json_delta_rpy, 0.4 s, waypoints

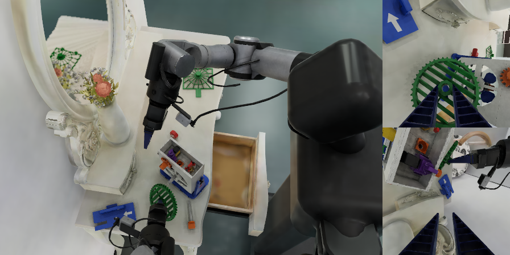R 475 -74 257, 15 56 -81, -2 82 57, 26. L 427 65 94, 18 -75 -64, -8 -66 75, 25. Camera 280 334 1124, 7 -49 -87, -99 -14 0

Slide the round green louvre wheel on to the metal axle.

{"right": {"position": {"x": 0.0, "y": -0.1, "z": -0.2}}, "left": {"position": {"x": 4.9, "y": -6.4, "z": 7.4}, "rotation": {"roll": -7.8, "pitch": 13.5, "yaw": 5.2}, "grip": 0.00}}
